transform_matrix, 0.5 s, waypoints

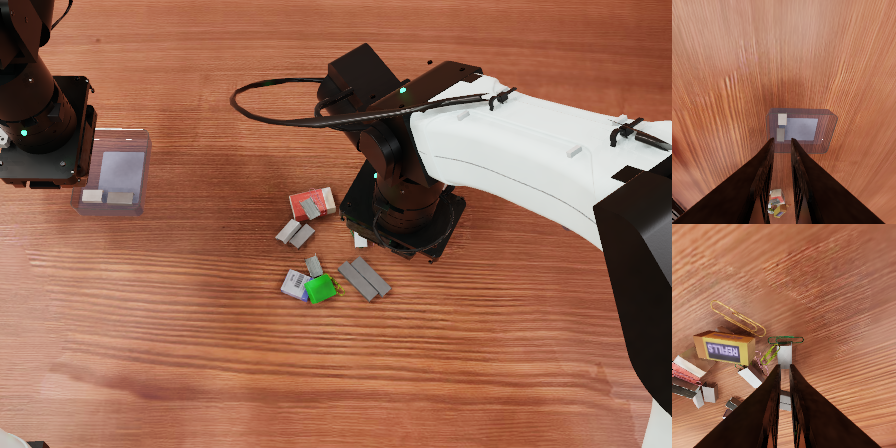R 278 -46 16, 0 1 -100, -45 -90 -1, 11. L 325 269 67, 1 0 -100, 100 1 1, 20. Camera 12 15 701, 38 0 -92, 2 -100 1
right matrix: 0.895 -0.445 0.000 0.278 -0.445 -0.895 0.015 -0.046 -0.006 -0.013 -1.000 0.016; gripper: 0.011
left matrix: -0.015 1.000 0.010 0.325 1.000 0.015 -0.001 0.269 -0.001 0.010 -1.000 0.067; gripper: 0.020

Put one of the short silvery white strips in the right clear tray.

right matrix: 0.896 -0.445 0.004 0.289 -0.445 -0.895 0.020 -0.048 -0.005 -0.020 -1.000 0.067; gripper: 0.006
left matrix: 0.373 0.925 0.068 0.324 0.928 -0.373 -0.010 0.190 0.016 0.067 -0.998 0.082; gripper: 0.024
